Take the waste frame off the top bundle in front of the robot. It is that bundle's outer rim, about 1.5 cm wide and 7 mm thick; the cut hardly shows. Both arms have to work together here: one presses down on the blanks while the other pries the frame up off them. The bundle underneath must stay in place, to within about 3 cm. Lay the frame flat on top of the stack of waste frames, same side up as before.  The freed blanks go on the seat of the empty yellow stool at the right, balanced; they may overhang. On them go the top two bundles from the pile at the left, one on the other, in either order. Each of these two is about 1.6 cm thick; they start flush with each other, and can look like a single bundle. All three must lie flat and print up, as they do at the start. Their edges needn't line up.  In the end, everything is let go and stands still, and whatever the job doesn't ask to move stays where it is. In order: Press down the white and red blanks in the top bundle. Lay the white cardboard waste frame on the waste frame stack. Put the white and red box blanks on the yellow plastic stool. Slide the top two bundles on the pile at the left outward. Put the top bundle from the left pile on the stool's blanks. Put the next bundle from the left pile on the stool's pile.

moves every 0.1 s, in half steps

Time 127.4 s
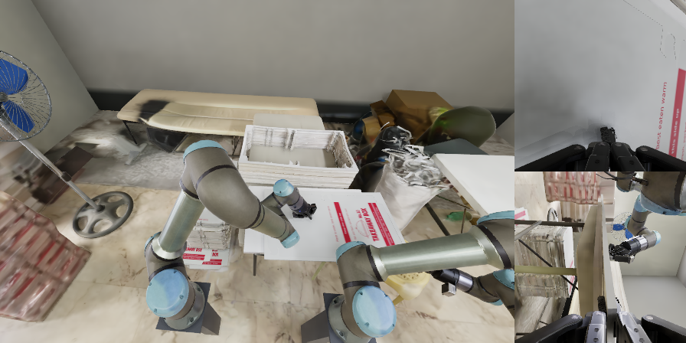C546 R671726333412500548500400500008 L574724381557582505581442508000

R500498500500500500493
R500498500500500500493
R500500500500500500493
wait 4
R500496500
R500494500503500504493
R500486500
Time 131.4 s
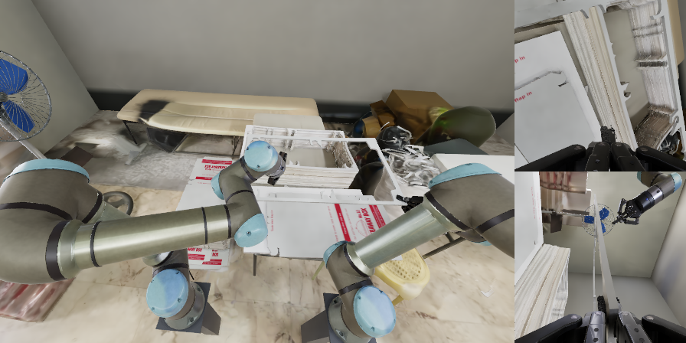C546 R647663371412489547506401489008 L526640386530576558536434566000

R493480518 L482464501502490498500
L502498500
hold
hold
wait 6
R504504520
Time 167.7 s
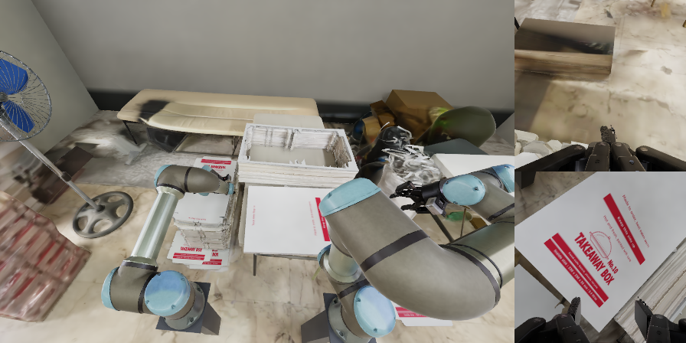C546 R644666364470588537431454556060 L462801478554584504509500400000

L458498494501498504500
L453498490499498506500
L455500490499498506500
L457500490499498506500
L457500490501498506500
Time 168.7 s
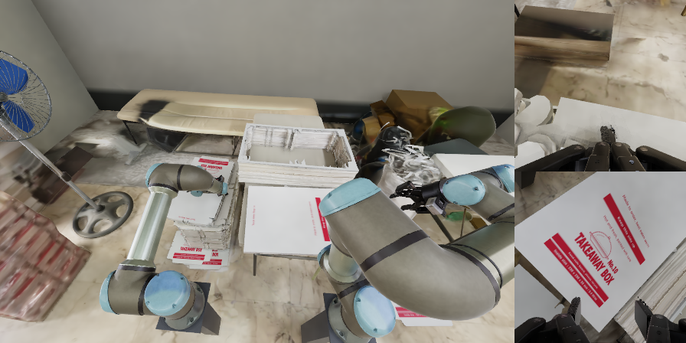C546 R644666364470588537431454556060 L448800474551586504509500400000

L453502490
L453502490
L455502488
L500500500500500500500
L500500500
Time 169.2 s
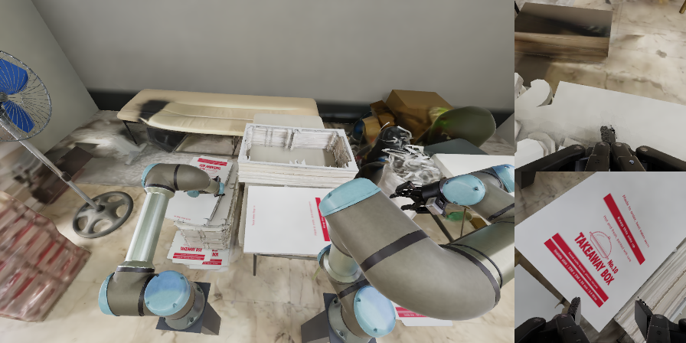C546 R644666364470588537431454556060 L444800472551586504509499400000

L521498506
L509498506
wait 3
L487496498
L477494496
L466492494
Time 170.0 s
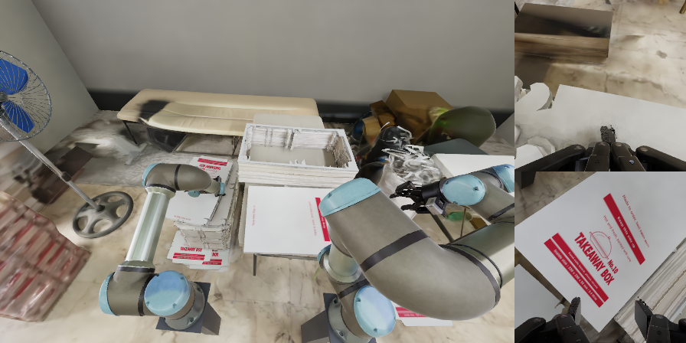C546 R644666364470588537431454556060 L444800472551586504509500400000

L467490496
L469490496
L460492495
L457492496500498502500
L457492496
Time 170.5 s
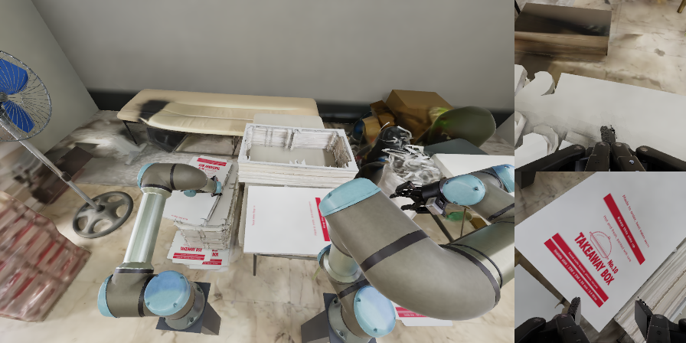C546 R644666364470588537431454556060 L437798471551586504509500400000

L458494494
L464492494
L464494494
L463496497
L461498497
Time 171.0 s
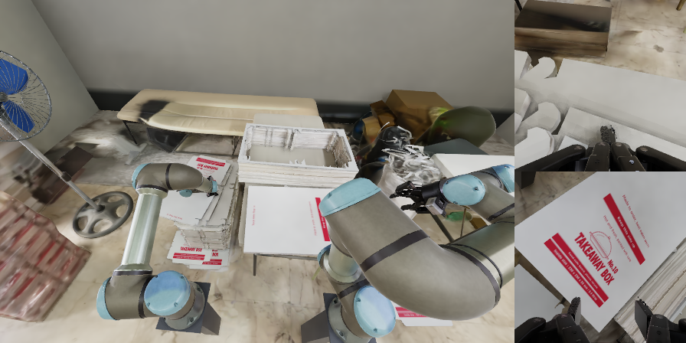C546 R644666364470588537431454556060 L431797470551586504509500400000

L458500495
L458500495
L460500495
L471454497
L484406499
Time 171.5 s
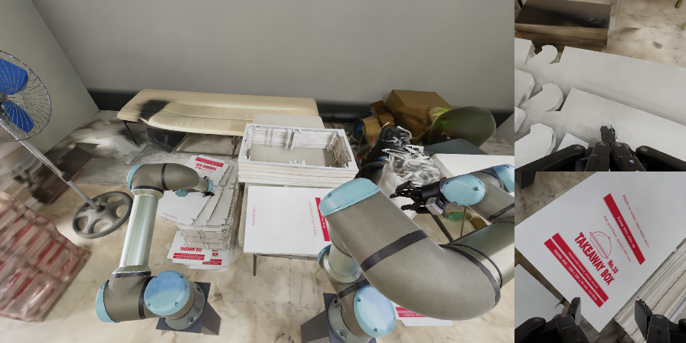C546 R644666364470588537431454556060 L424793469551586504509499400000

L494368501500498502540
L498366502500498502540
L463386488493486495540
L428404475487476486540
L400420464482466479540
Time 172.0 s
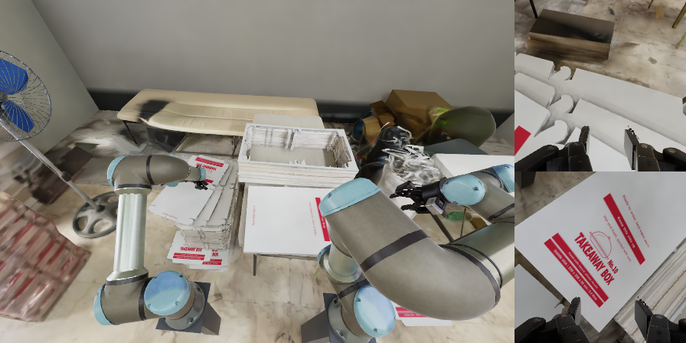C546 R644666364470588537431454556060 L416768466554584505519494402046

L398420464482466479535
L400418466480464481523
L398418466480464481510
L400418466480464481500
L398418464482466479500
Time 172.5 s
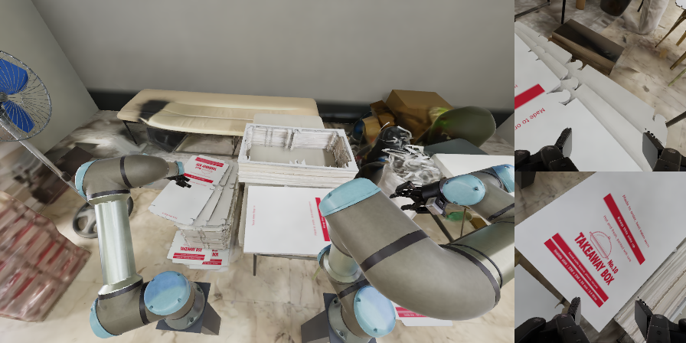C546 R644666364470588537431454556060 L393750458564576509542474413075

L398416466482466481500
L398416466482466481500
L398418468482464481500
L398418466482464481500
L398418466482464481500
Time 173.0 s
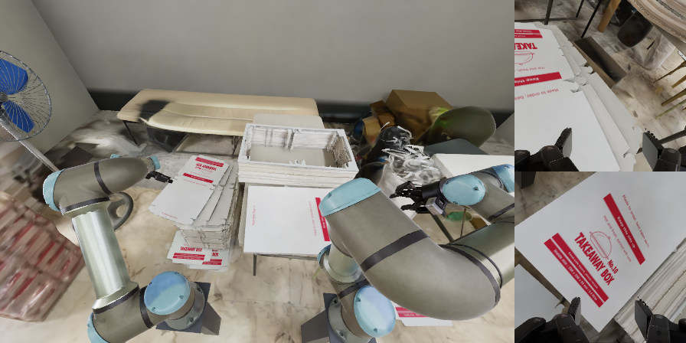C546 R644666364470588537431454556060 L370732450572567517558455432075

L398416466482466481500
L433446480490478488500
L470474491495490495500
hold
hold
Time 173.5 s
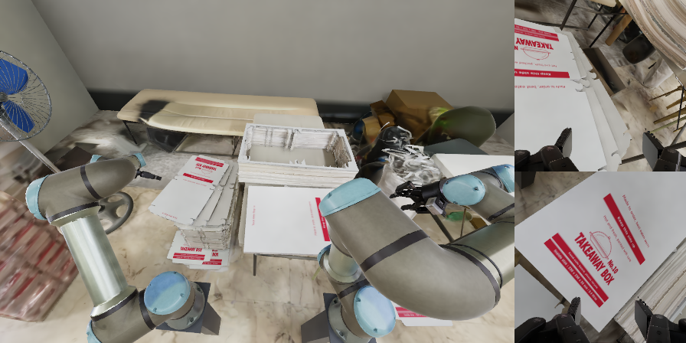C546 R644666364470588537431454556060 L360724447574563522563447443075

hold
hold
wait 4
L496504501
L487516505495492497500
L471536507491482494500
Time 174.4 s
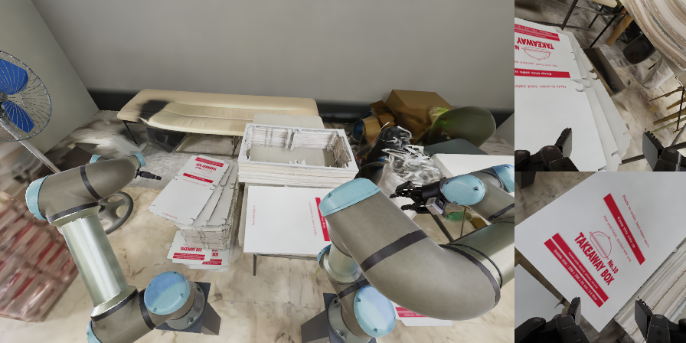C546 R644666364470588537431454556060 L359725447574563523564445446075

L452558507486472490500
L440574505484466489500
L429588503481460485500
L425600500478454482500
L419608493478450478500
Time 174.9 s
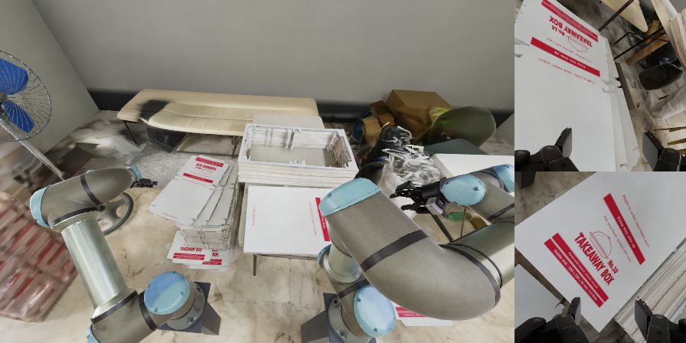C546 R644666364470588537431454556060 L345743448572559536569432475075

L420614484477450474500
L420616476476450472500
L423614469476452472500
L430610464476452472500
L437604459478456471500
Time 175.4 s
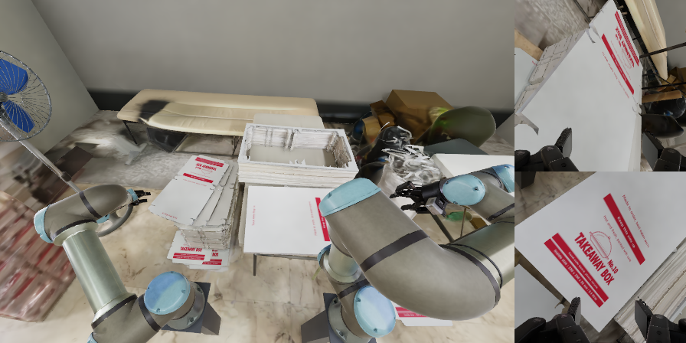C546 R644666364470588537431454556060 L328768442567553553555417513075

L448596459480460471500
L456584459485466474500
L467568463488472478500
L476552470491480483500
L486532480494488491500
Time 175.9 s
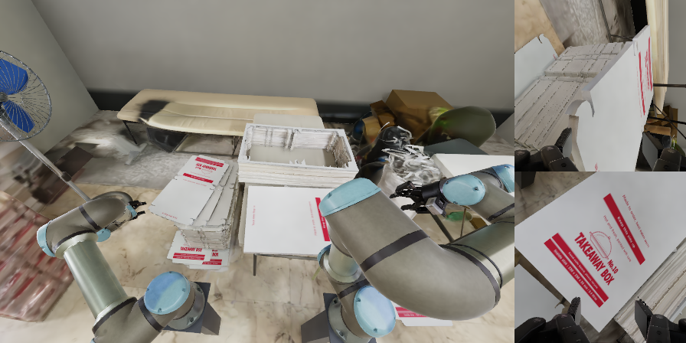C546 R644666364470588537431454556060 L320784434563547562534412533075

L492516491499496496500
L497506496
L500504498
L500504498
L500504498
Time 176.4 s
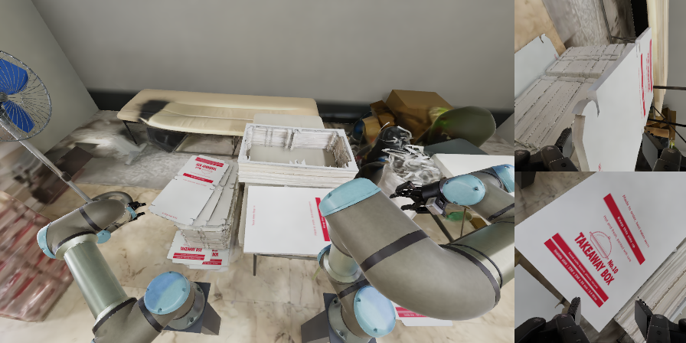C546 R644666364470588537431454556060 L319785433562547563533412533075

L500504498
hold
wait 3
L503512504
L505522505
L508530509
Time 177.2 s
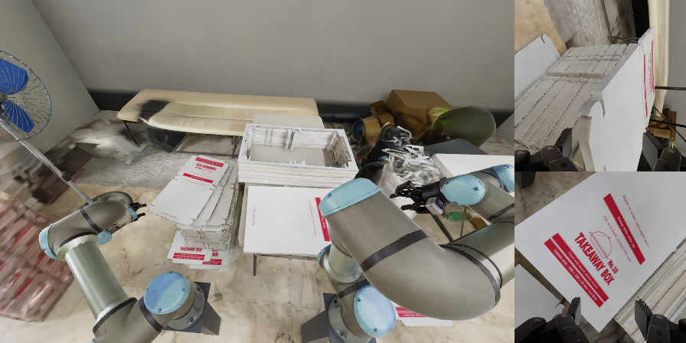C546 R644666364470588537431454556060 L319788433562547563533412533075

L510530510
L508522509
L507522507
L507524507
L510532508
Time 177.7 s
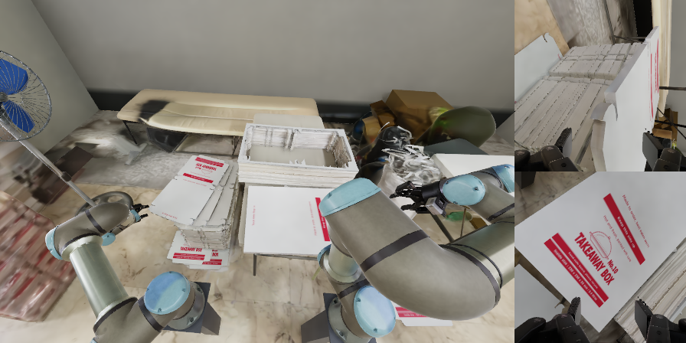C546 R644666364470588537431454556060 L321793435562547563533412533075

L510532510
L510522508
L515512514500500500483
L520506519500500500483
L525508524498500500483
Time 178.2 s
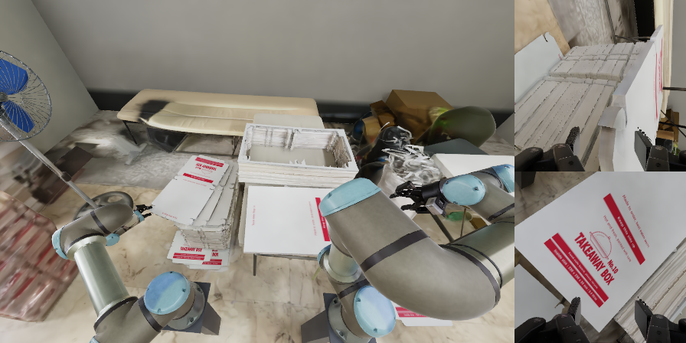C546 R644666364470588537431454556060 L323797438562547563533412533059

L525510524
L522508520
L522508520
L522506522
L525508524
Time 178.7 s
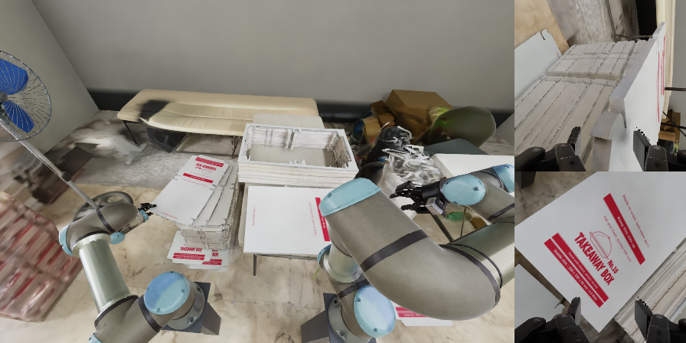C546 R644666364470588537431454556060 L328799442562547563533412534057

L525508524
L522508520
L513504514500500500460
L505502505500500500460
L502500502500500500460
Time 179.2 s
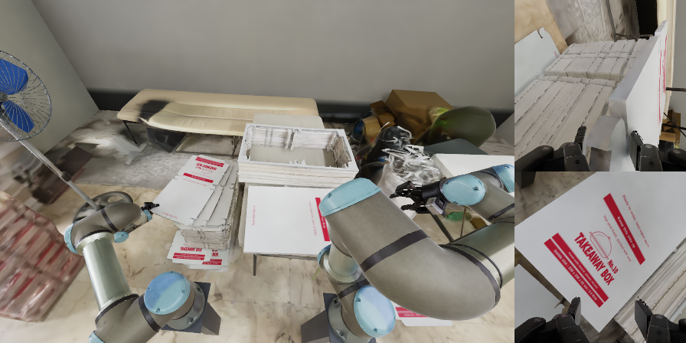C546 R644666364470588537431454556060 L331800445562547563533412534046

L502498502500500500460
L500498502500500500460
L502498502500500500460
hold
hold
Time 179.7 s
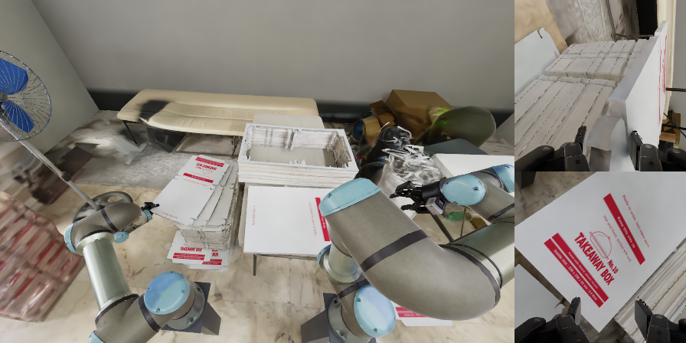C546 R644666364470588537431454556060 L331800445562547563533412534045

hold
hold
L504474499
L507450495502500500490
L512406490504498497490
L514378487506496497460
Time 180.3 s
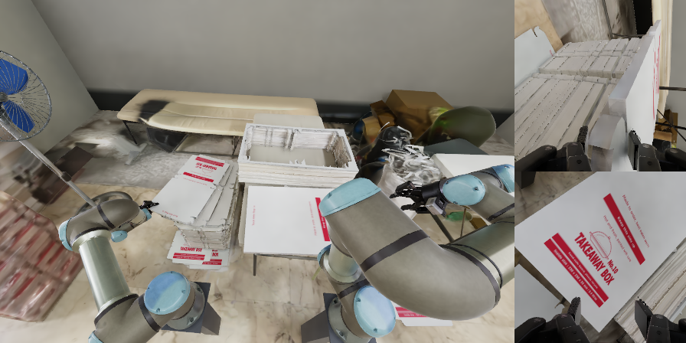C546 R644666364470588537431454556060 L333791444562546563532411534040

L517360481505494495460
L514362479506494497461
L516364475506494497465
L516364475506494497469
L518364474505494495472
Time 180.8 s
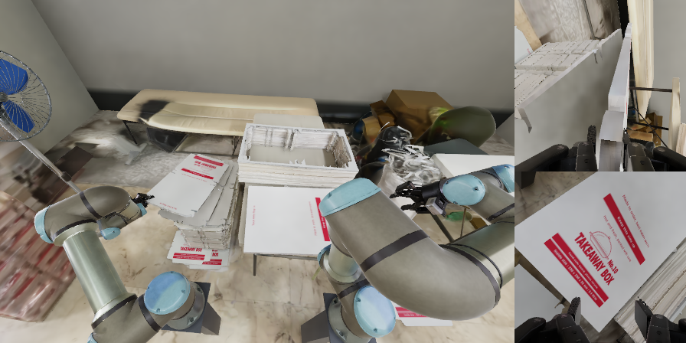C546 R644666364470588537431454556060 L338761438561542567527409532024

L518364474505492495475
L517364472504492499477
L519364470500492502480
L519366470493492507481
L521368470486492511483
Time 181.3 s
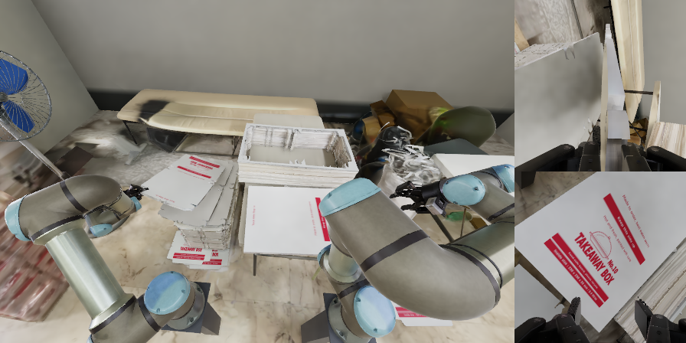C546 R644666364470588537431454556060 L343732432556543570526410534016

L523368469481492516484
L524368467481492516484
L526370467479492516490
L528372464479492516490
L528372464477490517490
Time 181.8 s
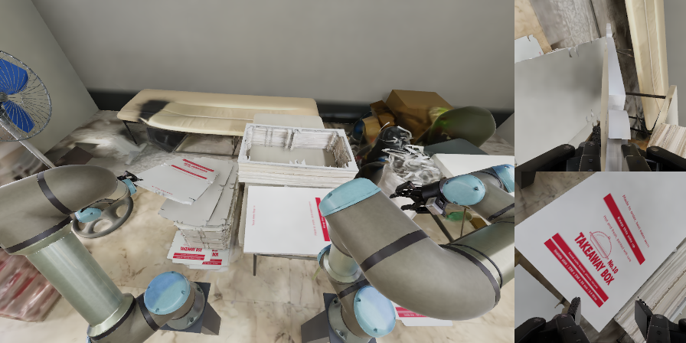C546 R644666364470588537431454556060 L349703424545561565534421551016

L527372460477490517490
L529372460475488517490
L531374458475488517490
L535376457473486517490
L534378455471484518490
